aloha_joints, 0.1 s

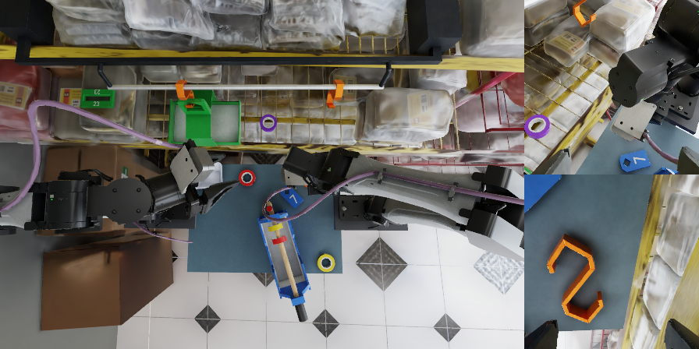R joints 66 77 36 -47 9 -30, 100 -143 36, 16 -2 -99, 98 12 15, 57. L joints -87 35 48 -39 -19 -21, 68 73 295, 37 -83 -42, -86 -48 19, 55. Camera 0 -4 775, 13 2 -99, 1 -100 -2
[-1.517, 0.618, 0.834, -0.678, -0.333, -0.371, 0.62, 1.157, 1.347, 0.623, -0.812, 0.151, -0.530, 0.63]

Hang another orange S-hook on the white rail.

[-1.517, 0.618, 0.834, -0.678, -0.333, -0.371, 0.63, 1.122, 1.391, 0.579, -0.762, -0.004, -0.724, 0.64]
